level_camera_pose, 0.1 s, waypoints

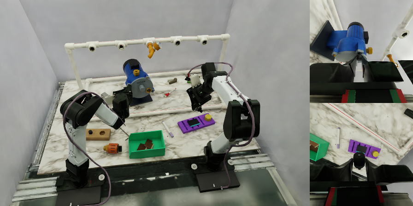R 216 714 723, -31 86 40, 79 0 61, 37. L -144 701 838, -14 -2 99, 1 -100 -2, 16. Camera 886, 0 70 72, 100 0 0
R554678431469586540579500561037 L464675459486498599501400498016

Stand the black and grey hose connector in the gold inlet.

R554678431470586540579499562000 L464675460488496599484401494000
